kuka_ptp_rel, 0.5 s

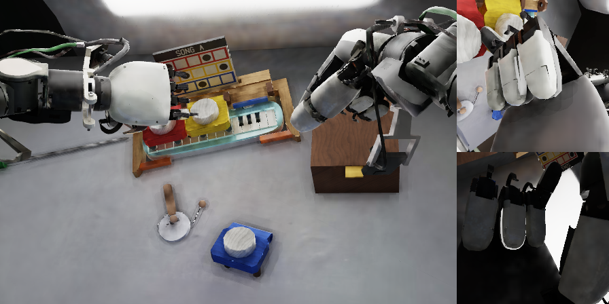R joints -15 -51 63 -16 -19 15, 456 -96 190, -7 98 -18, -92 1 40, 24, tips 39 100 69, 42 49 74, 22 76 5, 36 77 -8, 48 76 -26. L joints 28 -73 94 90 -42 26, 540 166 75, 0 -2 -100, 29 -96 2, 42, tips 37 -100 66, 37 -31 69, 23 -70 6, 37 -68 -8, 51 -65 -21. Camera 6 -211 719, 56 29 -77, 20 -96 -22

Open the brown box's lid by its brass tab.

R: PTP_REL {A1 -3.01, A2 2.52, A3 -0.29, A4 9.01, A5 -1.86, A6 10.21}
R: GRIP(49.1)
R: SET_thumb({thumb_x -0.9, thumb_y 8.0, thumb_z 1.7})
R: SET_index({index_x 0.0, index_y -8.3, index_z 2.4})
L: PTP_REL {A1 -4.97, A2 5.65, A3 -5.32, A4 7.15, A5 2.18, A6 -8.30}
L: GRIP(59.3)
L: SET_thumb({thumb_x -0.4, thumb_y -4.4, thumb_z 0.7})
L: SET_index({index_x -0.3, index_y 3.8, index_z 0.8})
